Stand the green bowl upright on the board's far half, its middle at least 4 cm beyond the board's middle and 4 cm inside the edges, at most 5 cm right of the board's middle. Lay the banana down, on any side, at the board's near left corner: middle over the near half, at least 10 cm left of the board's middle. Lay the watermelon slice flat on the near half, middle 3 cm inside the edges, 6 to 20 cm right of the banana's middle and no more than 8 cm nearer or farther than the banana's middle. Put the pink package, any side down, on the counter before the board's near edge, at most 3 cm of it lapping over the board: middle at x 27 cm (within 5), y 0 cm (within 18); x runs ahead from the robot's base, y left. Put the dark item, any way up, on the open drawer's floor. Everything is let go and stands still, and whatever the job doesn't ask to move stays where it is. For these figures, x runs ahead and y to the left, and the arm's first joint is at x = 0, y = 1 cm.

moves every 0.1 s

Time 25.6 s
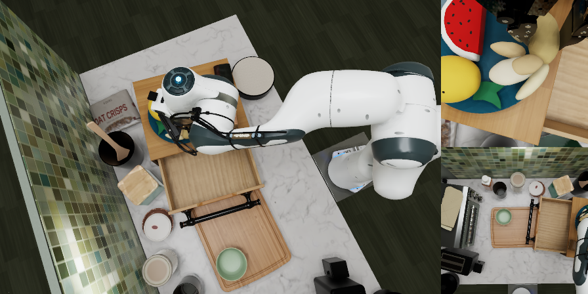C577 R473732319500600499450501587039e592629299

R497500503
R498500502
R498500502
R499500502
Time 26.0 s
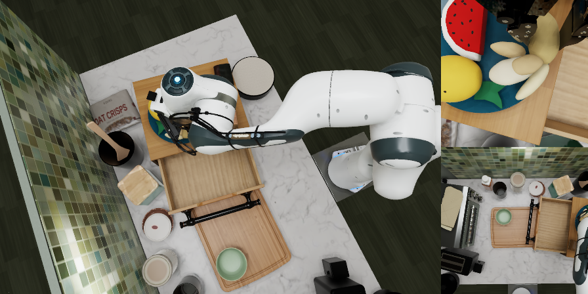C577 R473732319500600500450500587039e591629299

R499500502
R499500502
hold
R505500493
R511501485
R520501474500499500490
R529502465
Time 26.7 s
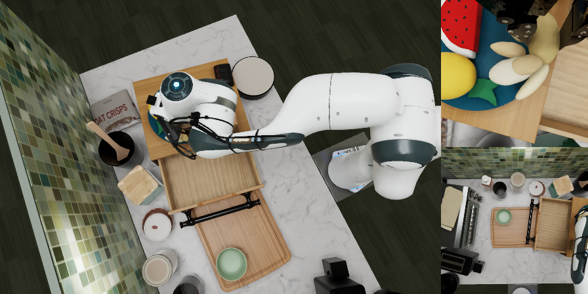C577 R474733315501600500450501587039e592628298

R536501460500498501490
R540499458
R540498459501498502490
R540499460501498503490
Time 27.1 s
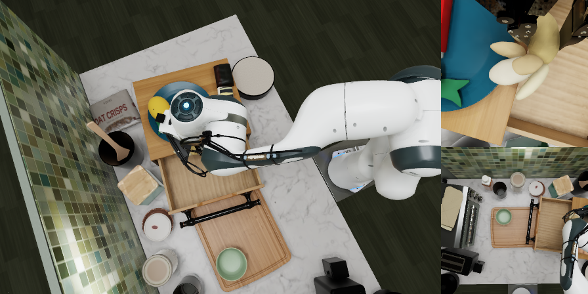C577 R482733303504600499449502586039e599625294

R539500461501498503490
R539501461501498504490
R539502462501498504490
R538502462501498504490
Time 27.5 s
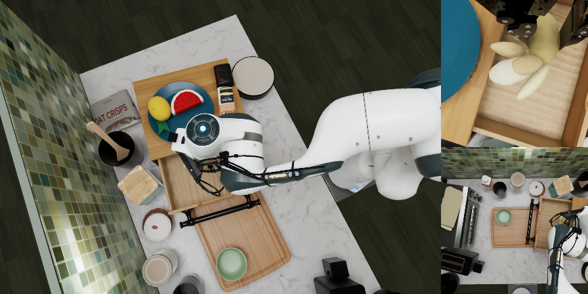C577 R491734291504600500447502585039e607622292

R538502462500498503490
R538502462500498503490
R537502462500498504490
R536502461500499504490
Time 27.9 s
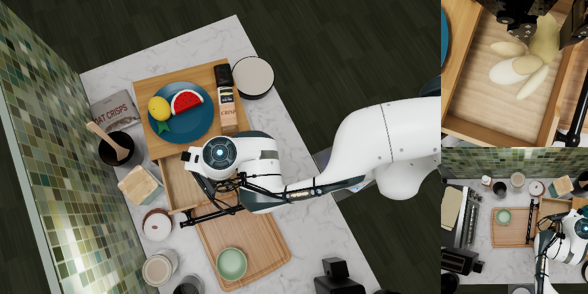C577 R500734279504600500445502583039e614620289

R536502461500499504490
R537502460499499504490
R536502460499499504490
R536502460498499504490
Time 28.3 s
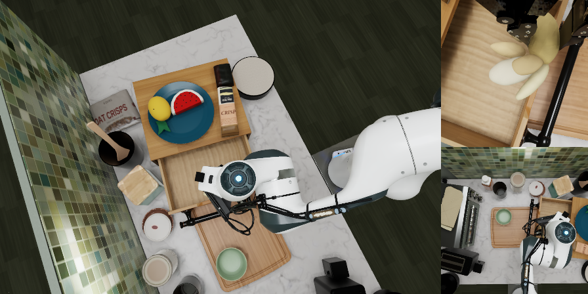C577 R509734267503600502443501582039e621619288

R536503460498499503490
R536503460498499503490
R535503460498499503490
R535503460498499503490
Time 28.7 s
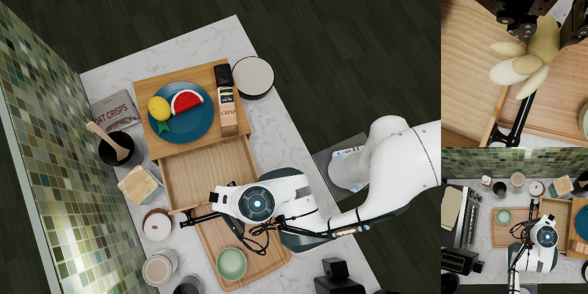C577 R518735255504600502442501581039e627618286

R535504460498500504490
R535504461498500504490
R535505461498500503490
R534505461498499503490
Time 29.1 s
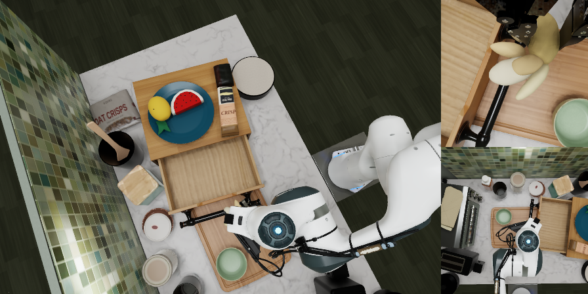C577 R528735243503600502440500580039e633618285

R533506462498499503490
R533508462498499503490
R533510463498500503490
R532512463498500503490
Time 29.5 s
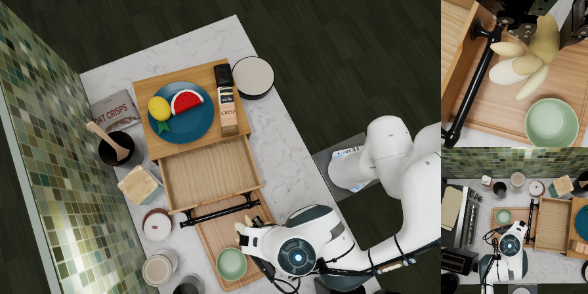C577 R537736231503600502439500579039e636618285

R531515464498500503490
R531517464498500503490
R530519465498499502490
R529524466497499502490
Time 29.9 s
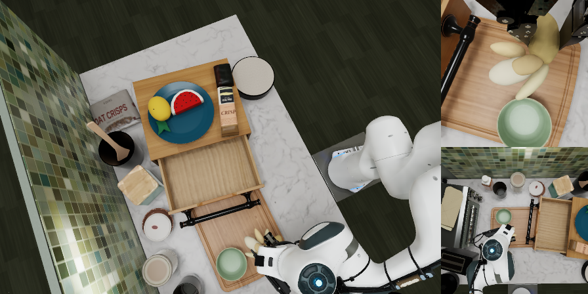C577 R545740220502600502437499578039e637618283

R527529467497499502490
R526533468
R523540472
R520545475498500500490
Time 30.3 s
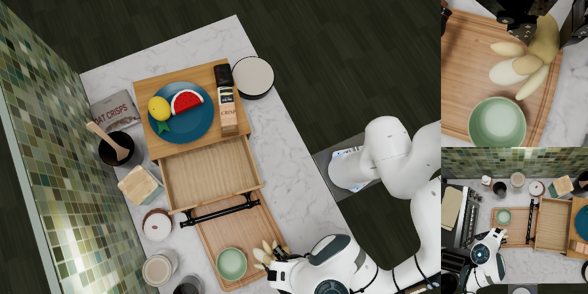C577 R553747210501600501436500577039e635618281

R517547479
R511551485
R508553488
R505551493
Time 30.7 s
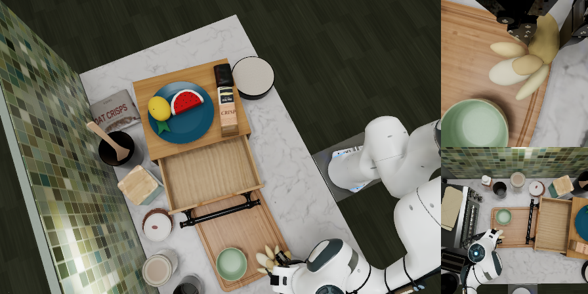C577 R557760205501600501436500577039e626619278

R503547497
R501538499
R500531500
R499522501
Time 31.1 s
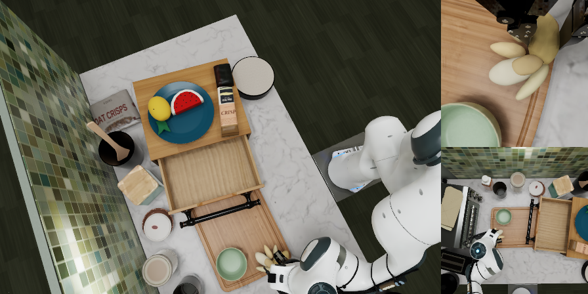C577 R557771204502600501436500577039e617621275

R500517501
R500510502498499502524
R500506502498499502524
R499504503499500502524
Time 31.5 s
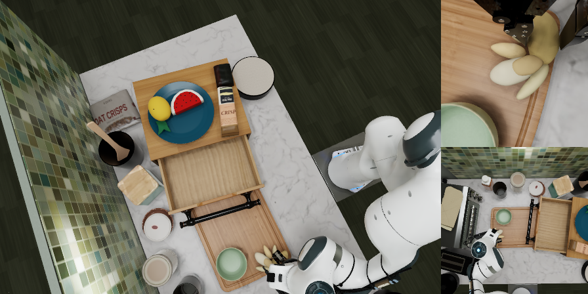C577 R557773204502600501436501577049e614622275

R499503504499500502518
R500503504499500502509
R500503504
R500503503
R500503503
R500503503
R500503503
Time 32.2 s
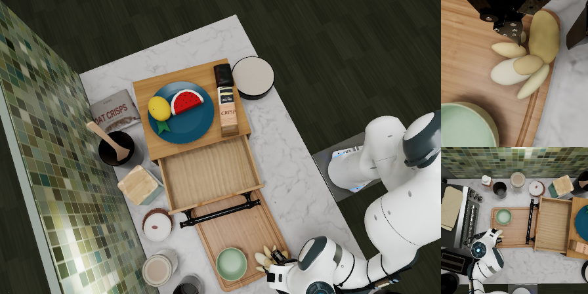C577 R557773204502600501436500577063e614622275

R500503503
R501503504
R502493504
R502481503
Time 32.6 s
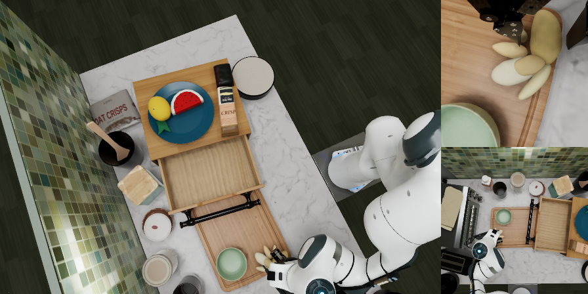C577 R557774204501600500436501577063e615621275

R501466503
R501453504
R497440515501499500527
R492431522501498500527
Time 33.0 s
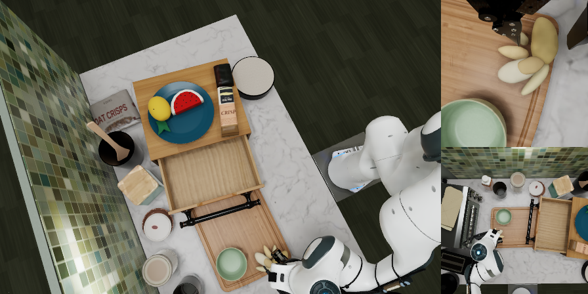C577 R556764205500600500437500578069e623620277

R487429532501498500525
R483430539500498500516
R484439538500498499507
R488447534
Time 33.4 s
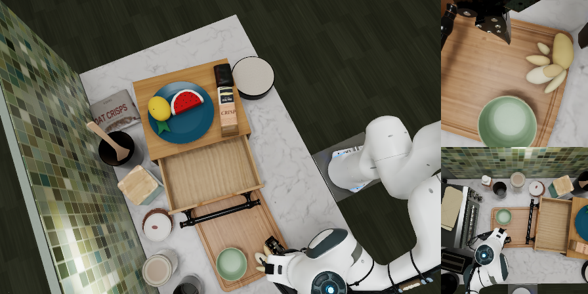C577 R548746216498600501437498578090e637618282

R496465520499498497500
R503479508498498497500
R508489500498498496500
R510494497498498496500
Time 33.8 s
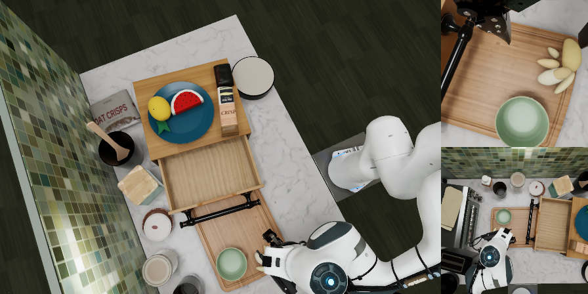C577 R546740220497600501437497578090e641619284

R509495497499498496500
R509494497499498497500
R508494497498498497500
R508494496498498497500
R508494496498498497500
R508494496498498497500
R508494496498498497500
R508494496498498497500
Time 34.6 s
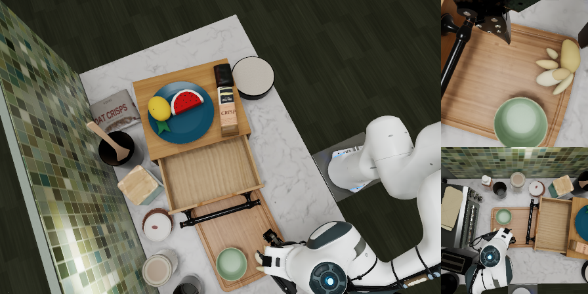C577 R547740220498600501437498578090e641619284

R507494497499498497500
R504495499
R502496499
R501498499
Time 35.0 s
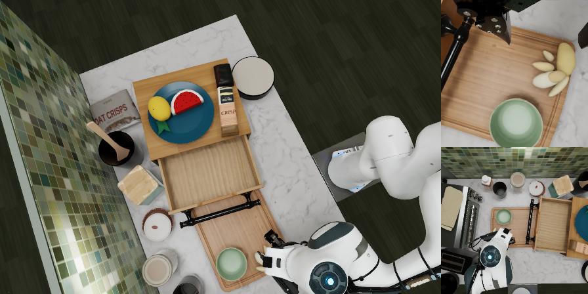C577 R548739220500600500436500577090e642619284

hold
hold
R497497500e497500500
R484493501498500499500e489499499
R464486505497501498500e477498498
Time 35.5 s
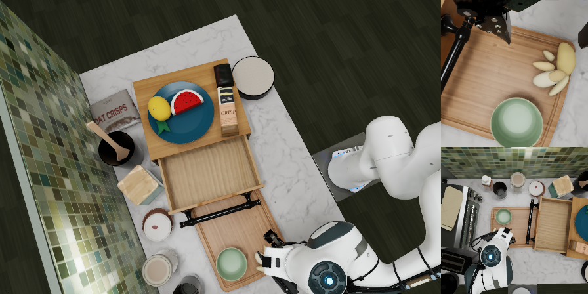C577 R546737220500600500436500577090e641619284

R441479513495502498500e461498496
R416475524494503497500e444499496
R394474541494503497500e428501498
R378476563494504497500e414505503
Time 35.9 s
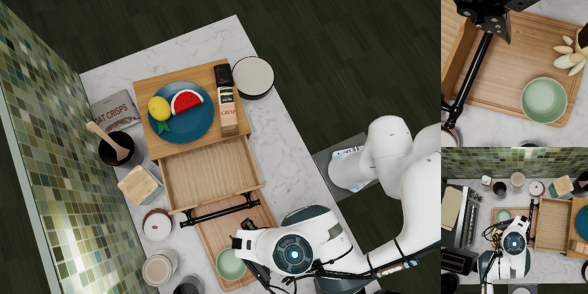C577 R524727229500600493438506578090e632618284

R406488550497503497500e429506503
R401492570498504498500e424511508
R398495593500505499500e422516513
R421496575501503499500e439515511
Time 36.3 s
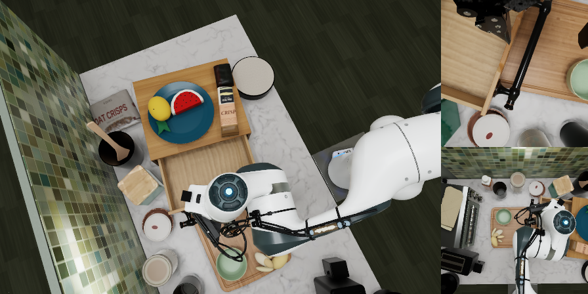C577 R496722252500599488443510581090e614620287

R416497603502504499500e434520519
R418501628504505499500e431526527
R437503600504504500500e445522522
R440507622504505500500e443528529
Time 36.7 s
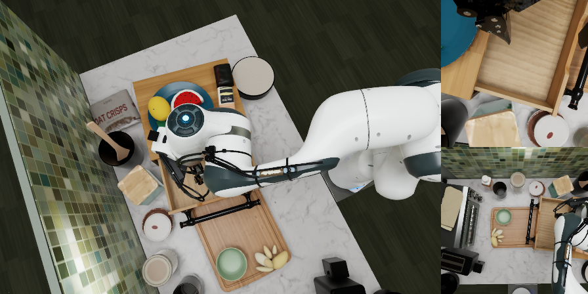C577 R476719286498599489447509585090e600625293

R449511636506505499500e444532534
R462509605506504499500e456527527
R469511617506504498500e456531531
R478513617507504497500e459533532
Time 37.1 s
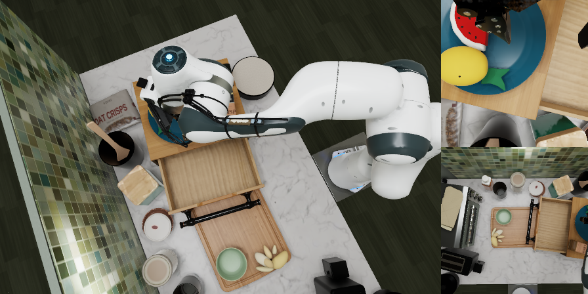C577 R467720321498600492452506588090e589631302

R485513619508504497500e462534533
R490513607507504497500e467532530
R492513578506502498500e474527523
R492511543505501498500e481519513
